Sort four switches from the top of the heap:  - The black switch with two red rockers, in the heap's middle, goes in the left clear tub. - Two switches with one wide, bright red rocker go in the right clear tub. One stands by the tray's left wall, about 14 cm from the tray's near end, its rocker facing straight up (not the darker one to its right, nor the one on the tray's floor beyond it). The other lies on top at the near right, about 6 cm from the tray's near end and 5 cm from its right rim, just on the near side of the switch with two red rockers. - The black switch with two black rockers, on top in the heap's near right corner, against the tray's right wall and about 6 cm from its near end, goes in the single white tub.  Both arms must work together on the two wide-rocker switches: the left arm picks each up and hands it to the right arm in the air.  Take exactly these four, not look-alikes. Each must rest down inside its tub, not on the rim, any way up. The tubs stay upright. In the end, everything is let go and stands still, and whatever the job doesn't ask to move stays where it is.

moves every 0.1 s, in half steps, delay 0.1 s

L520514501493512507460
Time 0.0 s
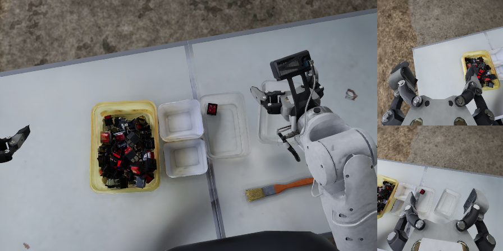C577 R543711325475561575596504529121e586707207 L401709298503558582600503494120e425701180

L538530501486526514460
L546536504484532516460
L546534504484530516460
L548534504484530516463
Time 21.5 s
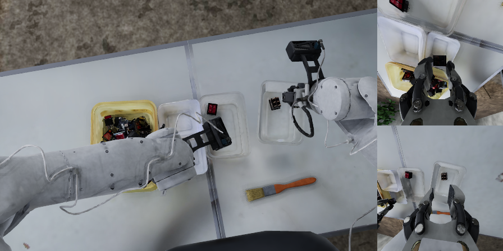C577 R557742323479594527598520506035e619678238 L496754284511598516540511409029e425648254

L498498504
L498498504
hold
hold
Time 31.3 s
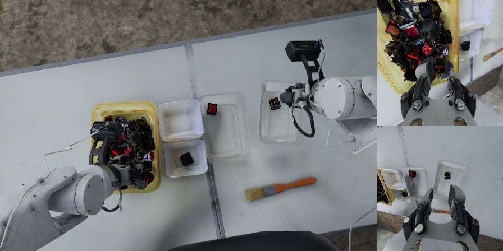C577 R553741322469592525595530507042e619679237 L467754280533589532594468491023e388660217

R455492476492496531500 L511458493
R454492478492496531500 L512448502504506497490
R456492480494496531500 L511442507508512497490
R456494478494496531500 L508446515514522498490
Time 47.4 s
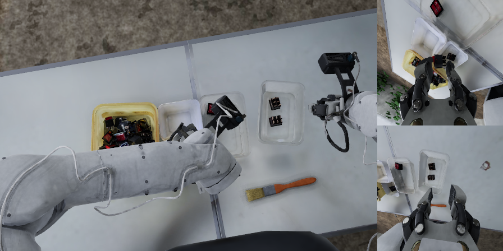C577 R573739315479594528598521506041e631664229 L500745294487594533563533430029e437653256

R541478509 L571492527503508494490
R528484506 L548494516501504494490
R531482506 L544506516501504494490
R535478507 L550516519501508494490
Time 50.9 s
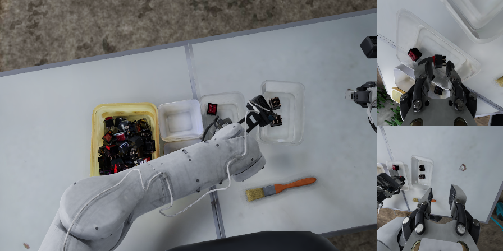C577 R591728319479594527598520506041e636651227 L523767302500594535557529423029e460670248

L500504500500500500514
L500502498500500500513
L502500498500502500509
hold
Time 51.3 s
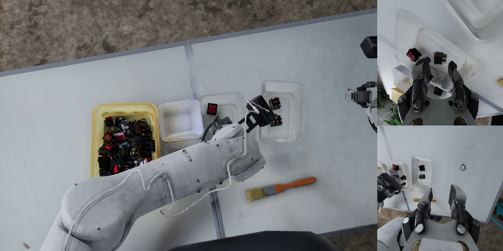C577 R591728319479594527598520506041e636651227 L523768302500594535557529423040e460670248

hold
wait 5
L499478496
L499458490
L499432494
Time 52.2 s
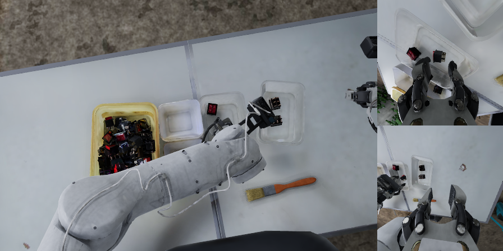C577 R591728319479594527598520506041e636651227 L523765301500594535556529422040e458669249

L499416496
L480412497
L462416495e431470515
L458442495e438480508
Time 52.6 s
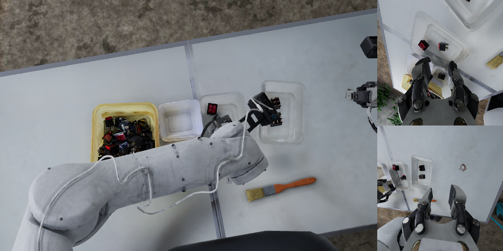C577 R591728319479594527598520506041e636651227 L519750299500594535556529422040e450662253

L470466494
L475482493
L476484495
L482486496
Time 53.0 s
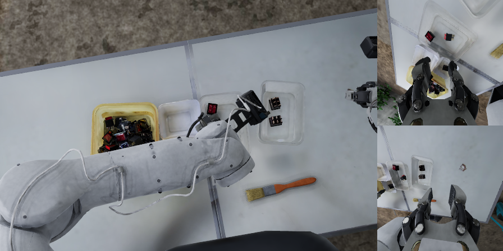C577 R591728319479594527598520506041e636651227 L512743297500594535556529422040e440659254

L486488498
L488490498
L486492498
L488492498e489480505
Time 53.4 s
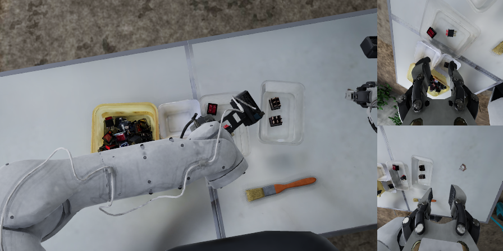C577 R591728319479594527598520506041e636651227 L510742297500594535556529422040e437658254

L488490498e489478507
L490492503
L496498499
hold
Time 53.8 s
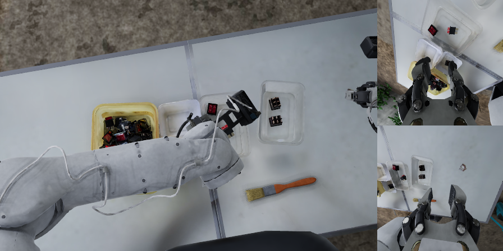C577 R591728319479594527598520506041e636651227 L508740297500594535556529422040e435656255

hold
hold
hold
hold
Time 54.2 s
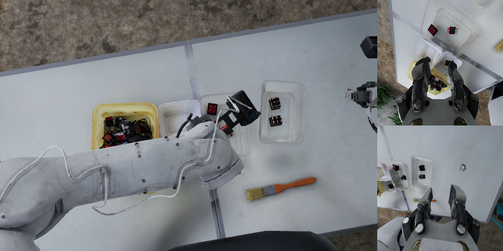C577 R591728319479594527598520506041e636651227 L508740297500594535556529423040e435656255

hold
hold
hold
hold
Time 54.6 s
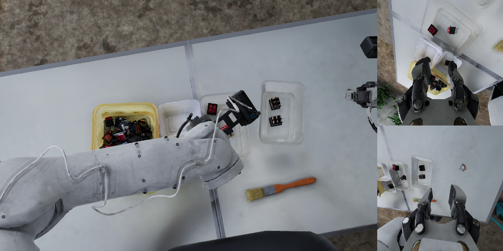C577 R591728319479594527598520506041e636651227 L508740297500594535556529423040e435656255

hold
hold
hold
hold
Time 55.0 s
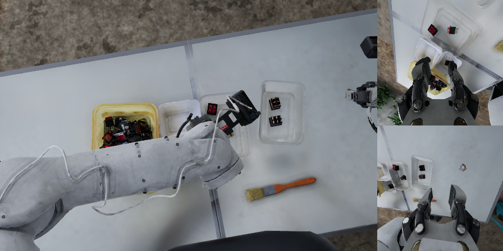C577 R591728319479594527598520506041e636651227 L508740297500594535556529423040e435656255

done
